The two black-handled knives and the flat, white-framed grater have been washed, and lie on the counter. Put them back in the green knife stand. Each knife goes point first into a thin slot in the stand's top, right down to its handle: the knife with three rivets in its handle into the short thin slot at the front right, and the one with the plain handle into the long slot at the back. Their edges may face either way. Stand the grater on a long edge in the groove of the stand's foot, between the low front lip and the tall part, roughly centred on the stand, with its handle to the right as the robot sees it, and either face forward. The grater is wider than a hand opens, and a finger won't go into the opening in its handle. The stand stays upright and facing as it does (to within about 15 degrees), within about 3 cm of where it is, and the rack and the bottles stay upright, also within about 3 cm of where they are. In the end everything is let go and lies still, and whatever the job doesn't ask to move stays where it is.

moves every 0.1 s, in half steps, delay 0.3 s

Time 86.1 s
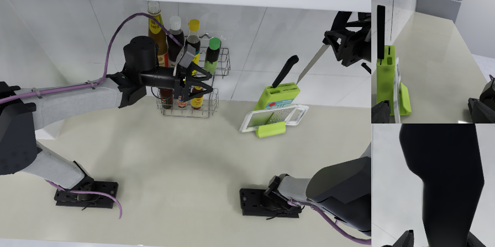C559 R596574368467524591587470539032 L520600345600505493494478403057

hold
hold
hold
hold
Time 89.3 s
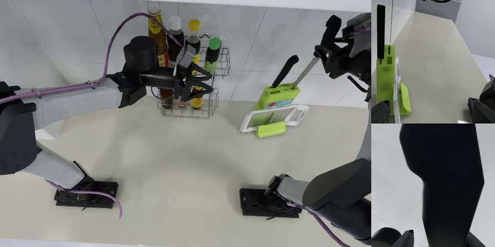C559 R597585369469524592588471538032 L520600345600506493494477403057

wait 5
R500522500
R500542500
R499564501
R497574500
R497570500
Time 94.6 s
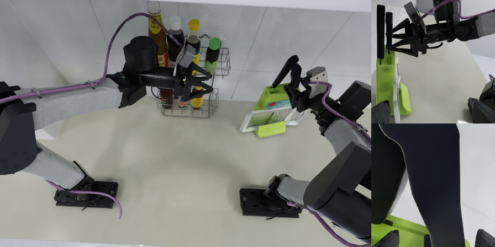C559 R596622367469525592589473537053 L520600345600506493494477403057

R492500447497510503510
R496506457494510503510
R497508465494512503505
R498508469496510501500
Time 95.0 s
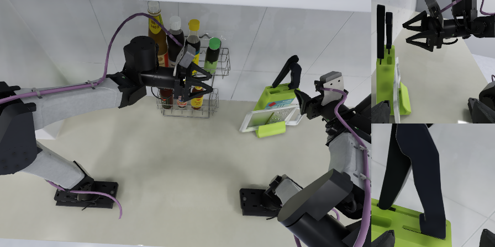C559 R598615357477522595590468529062 L520600345600506493494477403057

R502510473496510501500
R506512478494512503500
R506510480494512503500
R506510480494512503500
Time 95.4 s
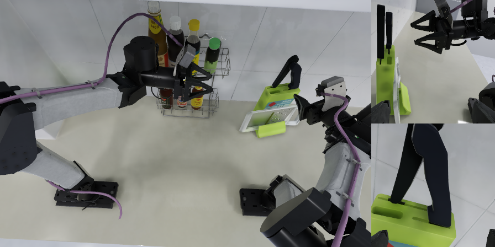C559 R597614351481522596591468526069 L520600345600506493494477403057

R509508480497512503500
R509512486496510504500
R509512492496508504500
R509512497496506504500
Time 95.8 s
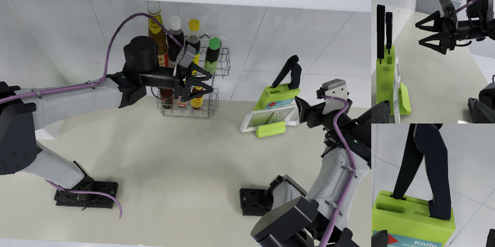C559 R597613348484522596592468522069 L520600345600506493494477403057

R509510497497504503500
R507510499
R507510499
R506508500
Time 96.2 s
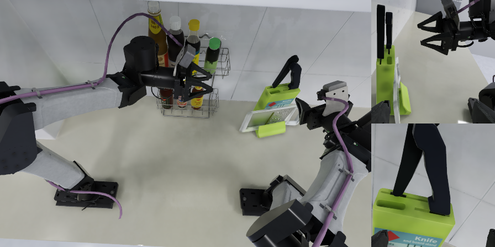C559 R597613347486523596593469521069 L520600345600506493494477403057

R506506500
R504502499
hold
hold
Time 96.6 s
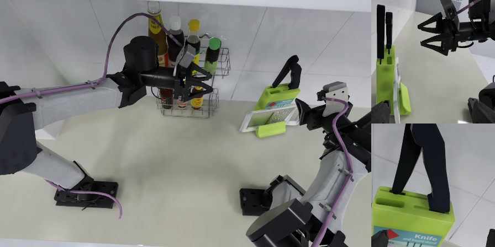C559 R597614347487523596593470520069 L520600345600506493494477403057

hold
hold
hold
hold
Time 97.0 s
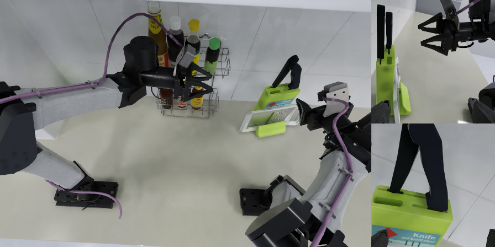C559 R598614347488523597593470519069 L520600345600506493494477403057

hold
hold
hold
hold
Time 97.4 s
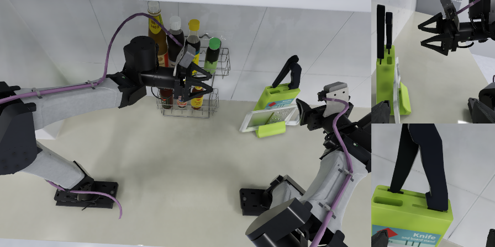C559 R598614347488523596594470519069 L520600345600506493494477403057

hold
hold
hold
hold
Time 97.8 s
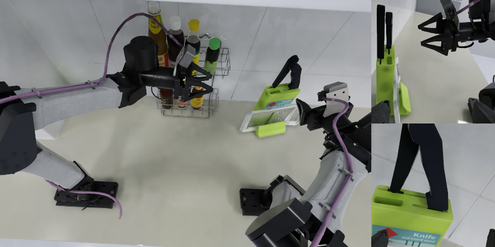C559 R598614347488523596594470519069 L520600345600506493494477403057

done
